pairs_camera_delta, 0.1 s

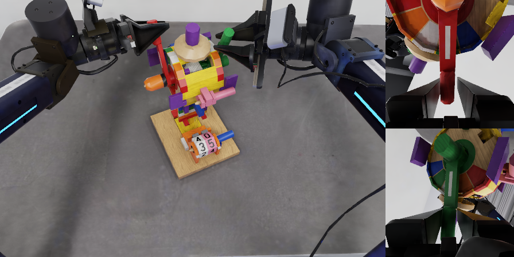R 52 -160 536, -96 -10 25, -16 96 -21, 21. L -60 -192 545, 91 -34 23, -37 -44 82, 22. Camera 700, 2 -51 -86

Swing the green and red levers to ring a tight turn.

R: position x=+0 y=+7 z=-12 rotation rx=+5.0 ry=-1.7 rz=-1.8 grip=+1 | L: rotation rx=+0.0 ry=+0.1 rz=+0.0 grip=-1
